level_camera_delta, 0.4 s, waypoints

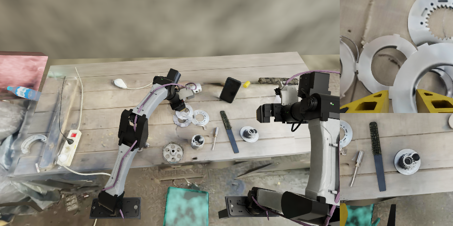R 376 587 356, 0 89 46, 100 0 1, 94. L 49 823 565, 43 89 14, 33 -1 -94, 23. Camera 898, -1 85 53, 100 1 0

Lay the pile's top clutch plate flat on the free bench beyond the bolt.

R500500500500500500501 L329465475502485498477
